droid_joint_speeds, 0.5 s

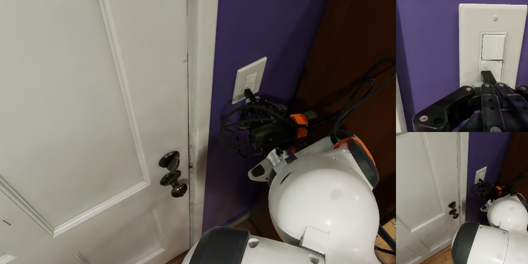R joints -38 13 -2 -134 132 113 25, 599 -296 80, 100 6 -1, 6 -100 -1, 1. Camera 117 4 780, 50 -18 -84, -32 -95 2

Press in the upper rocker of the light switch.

[-0.10, -0.03, -0.07, -0.03, -0.29, -0.14, 0.13, 1.00]
